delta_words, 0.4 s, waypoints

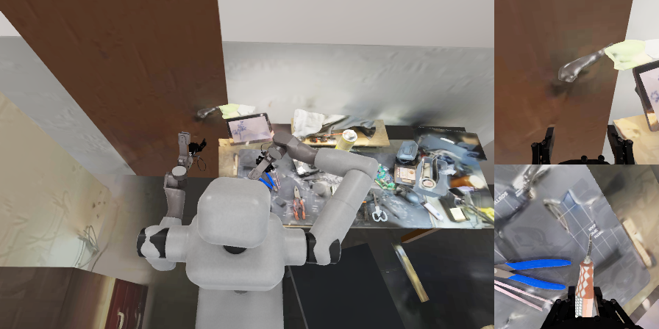R 73 1155 607, -23 97 13, -74 -25 62, 23. L -245 1110 740, 17 31 94, 98 0 -18, 70. Camera 1217, 0 88 48, 100 0 0

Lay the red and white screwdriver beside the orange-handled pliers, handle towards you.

R right 18 up 4 near 32 tipnear 4 cw 22 tipleft 2 close 23
